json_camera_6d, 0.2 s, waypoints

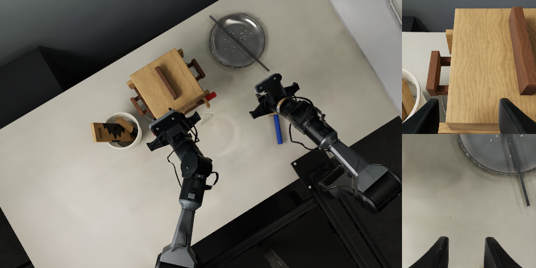R 194 -123 1175, -30 -35 89, 83 -55 6, 26. L -105 -48 1091, -44 -57 69, 84 -54 8, 45. Camera 1331, 0 -10 -100
{"right": {"position": [0.194, -0.123, 1.175], "rotation": [-0.463, -0.761, -0.455, 0.835, -0.547, 0.065], "gripper": 0.026}, "left": {"position": [-0.105, -0.048, 1.091], "rotation": [-0.335, -0.613, -0.715, 0.836, -0.544, 0.076], "gripper": 0.045}}

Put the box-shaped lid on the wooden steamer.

{"right": {"position": [0.194, -0.124, 1.175], "rotation": [-0.463, -0.760, -0.456, 0.835, -0.547, 0.065], "gripper": 0.027}, "left": {"position": [-0.103, -0.039, 1.089], "rotation": [-0.333, -0.608, -0.721, 0.840, -0.538, 0.066], "gripper": 0.045}}
